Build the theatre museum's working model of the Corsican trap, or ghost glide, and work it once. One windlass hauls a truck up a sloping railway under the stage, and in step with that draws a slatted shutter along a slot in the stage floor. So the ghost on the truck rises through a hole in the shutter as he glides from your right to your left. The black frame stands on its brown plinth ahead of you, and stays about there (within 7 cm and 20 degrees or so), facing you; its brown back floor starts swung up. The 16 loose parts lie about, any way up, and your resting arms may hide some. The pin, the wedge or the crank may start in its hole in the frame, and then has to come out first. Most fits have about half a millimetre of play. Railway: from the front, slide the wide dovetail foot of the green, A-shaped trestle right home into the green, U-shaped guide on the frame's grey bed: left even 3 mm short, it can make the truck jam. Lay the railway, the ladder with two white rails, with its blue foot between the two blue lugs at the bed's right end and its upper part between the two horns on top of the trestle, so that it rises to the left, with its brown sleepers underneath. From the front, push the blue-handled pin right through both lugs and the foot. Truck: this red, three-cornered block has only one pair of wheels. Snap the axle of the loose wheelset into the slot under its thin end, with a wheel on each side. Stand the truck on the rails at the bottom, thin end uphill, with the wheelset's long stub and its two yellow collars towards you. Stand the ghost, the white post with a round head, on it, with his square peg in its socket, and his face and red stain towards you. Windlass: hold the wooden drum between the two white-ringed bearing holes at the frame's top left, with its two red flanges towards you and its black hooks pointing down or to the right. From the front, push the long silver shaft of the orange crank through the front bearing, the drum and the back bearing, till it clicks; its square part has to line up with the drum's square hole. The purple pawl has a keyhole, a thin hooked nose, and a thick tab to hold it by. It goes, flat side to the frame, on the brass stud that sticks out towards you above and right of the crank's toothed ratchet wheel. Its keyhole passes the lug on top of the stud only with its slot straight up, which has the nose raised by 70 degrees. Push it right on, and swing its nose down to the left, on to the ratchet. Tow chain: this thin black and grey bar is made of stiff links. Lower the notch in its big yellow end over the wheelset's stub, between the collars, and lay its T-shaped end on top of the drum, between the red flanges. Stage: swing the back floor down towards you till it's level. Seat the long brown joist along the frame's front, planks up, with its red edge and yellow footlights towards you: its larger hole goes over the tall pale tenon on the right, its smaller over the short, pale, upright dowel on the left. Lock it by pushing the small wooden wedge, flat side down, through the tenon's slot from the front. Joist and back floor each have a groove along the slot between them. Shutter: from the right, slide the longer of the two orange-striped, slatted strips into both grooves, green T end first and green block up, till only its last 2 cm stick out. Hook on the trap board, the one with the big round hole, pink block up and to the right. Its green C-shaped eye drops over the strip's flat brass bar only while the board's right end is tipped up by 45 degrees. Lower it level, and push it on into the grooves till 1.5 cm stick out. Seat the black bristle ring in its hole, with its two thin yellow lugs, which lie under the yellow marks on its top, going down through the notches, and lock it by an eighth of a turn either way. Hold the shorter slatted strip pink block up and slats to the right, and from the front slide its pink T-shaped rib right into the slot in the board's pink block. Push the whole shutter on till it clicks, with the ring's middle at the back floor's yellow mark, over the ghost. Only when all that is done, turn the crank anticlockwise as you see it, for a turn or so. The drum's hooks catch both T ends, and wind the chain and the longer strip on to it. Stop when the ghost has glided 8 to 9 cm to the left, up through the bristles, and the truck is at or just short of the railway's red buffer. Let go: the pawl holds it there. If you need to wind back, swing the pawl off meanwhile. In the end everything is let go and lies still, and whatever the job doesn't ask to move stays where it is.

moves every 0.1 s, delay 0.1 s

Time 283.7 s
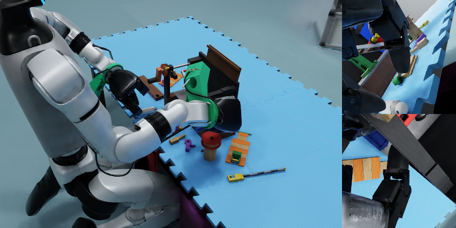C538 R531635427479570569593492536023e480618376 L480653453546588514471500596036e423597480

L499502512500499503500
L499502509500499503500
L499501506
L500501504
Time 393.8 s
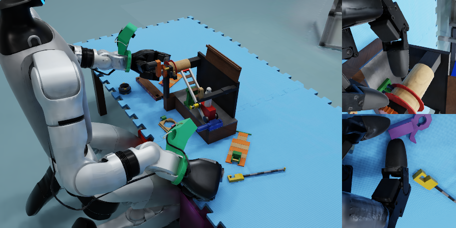C538 R522657389500590545600500500013e463621356 L496628473558483420419497441036e420614467

R502488497502509499511 L470497483517500493518
R502494500503512499509 L469494480519500493512
R503495499502513499507 L467493478520499493509
R503495499501509499506 L476492483516500494507
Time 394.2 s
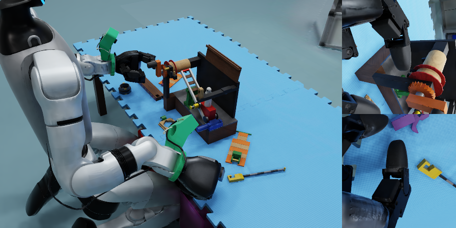C538 R522655389506588547599500489018e462621357 L484628467558496419420514442048e408614466

R503496499500509499506 L478490483515500494506
R502497500500509499505 L478491485515500495506
R501497501501509499505 L477492486514500496505
R501497500500509499505 L482491488513500495505
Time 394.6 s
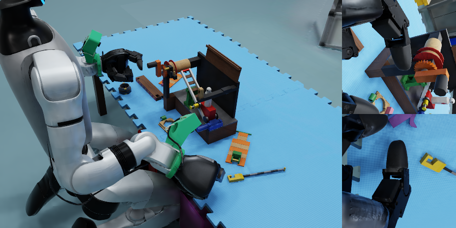C538 R522654389511587547598500478019e461623360 L476626462558507419421527445050e399611465

R500498500500509499505 L485492490511500496505
R500498500500508500505 L487494491509500497505
R500498500500506500505 L491495493506500498500
R500498501499506500500 L492496494505500498500
